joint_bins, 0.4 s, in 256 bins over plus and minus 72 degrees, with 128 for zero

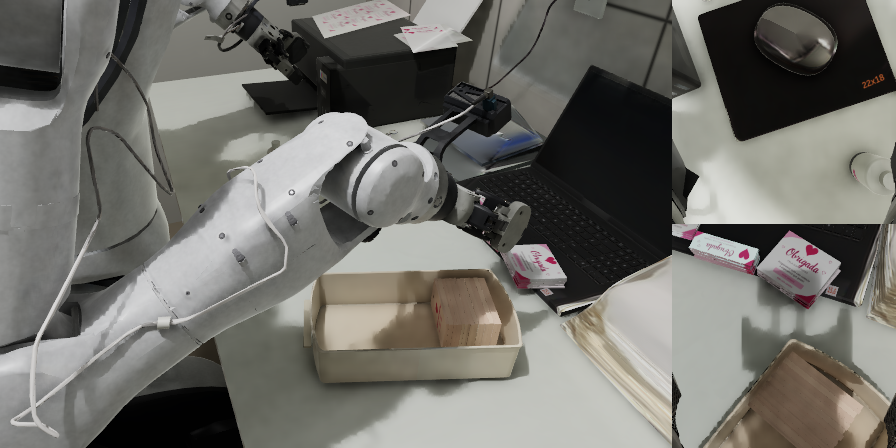R joints -98 -73 89 -130 -72 -6 53, 426 -197 183, 81 27 -52, 32 -95 0, 114. L joints 105 -76 -115 -133 53 -27 -68, 364 319 199, 71 -24 -66, -35 -94 -3, 108. Camera 58 -647 551, 30 76 -58, 93 -36 0

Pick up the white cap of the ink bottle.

120 129 123 126 127 121 116 232 122 137 139 130 126 135 121 212
